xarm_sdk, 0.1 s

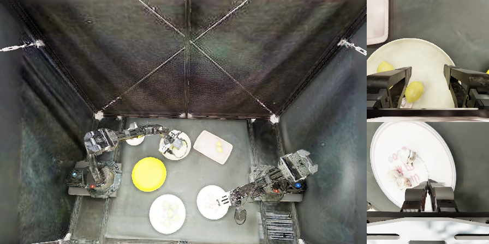R -104 -204 17, -16 36 -92, 35 -85 -40, 0. L 173 57 70, -25 -41 -88, -84 54 -1, 49. Camera -233 1 1252, 45 1 -89, 3 -100 0
right.set_servo_cartesian([-103.9, -204.3, 16.8, -156.6, 0.3, 22.4])
right.set_gripper_position(0)
left.set_servo_cartesian([172.5, 56.7, 69.5, -179.1, -28.8, -122.9])
left.set_gripper_position(788)

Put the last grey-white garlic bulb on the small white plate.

right.set_servo_cartesian([-101.8, -212.1, 10.9, -158.3, 0.4, 22.3])
left.set_servo_cartesian([202.6, 76.8, 66.7, -180.2, -28.3, -125.3])
left.set_gripper_position(792)
